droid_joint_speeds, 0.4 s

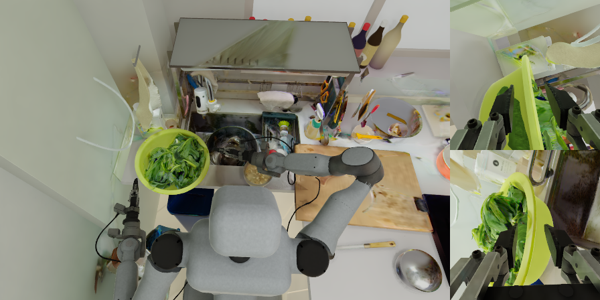R joints -137 -54 74 105 159 5 -21, 498 106 122, 32 89 -32, 25 -41 -88, 35. L joints 129 -69 -66 -126 -119 2 20, 314 462 117, 99 12 -4, 7 -24 97, 37. Camera -136 27 1216, 50 4 -86, 6 -100 -1

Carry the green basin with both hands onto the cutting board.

[-0.24, 0.08, 0.26, 0.00, -0.14, 0.05, 0.18, 0.64, 0.00, 0.00, 0.00, 0.00, 0.00, 0.00, 0.00, 0.64]
